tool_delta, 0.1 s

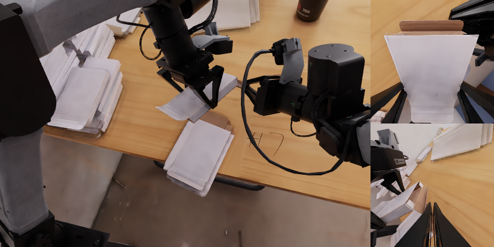R 84 459 324, -62 45 65, 77 51 38, 6. L -19 444 297, 27 90 -34, 62 -43 -66, 86. Camera 558, -9 88 46, 100 10 0

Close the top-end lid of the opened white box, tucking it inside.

R505498499500501499499 L500500500500500500497
